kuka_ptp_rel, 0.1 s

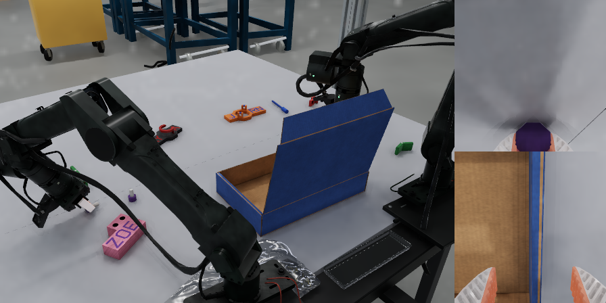R joints 32 83 57 -63 1 33, 207 -171 111, 2 -1 -100, -4 -100 1, 45. L joints 32 144 116 -72 29 -69, 422 431 18, 9 -49 -87, 98 18 0, 18. Camera -404 589 625, 71 -48 -51, -56 -83 0

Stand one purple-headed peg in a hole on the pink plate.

R: GRIP(45.4)
L: PTP_REL {A1 0.04, A2 -0.63, A3 -0.51, A4 0.12, A5 -0.01, A6 0.04}
L: GRIP(8.0)
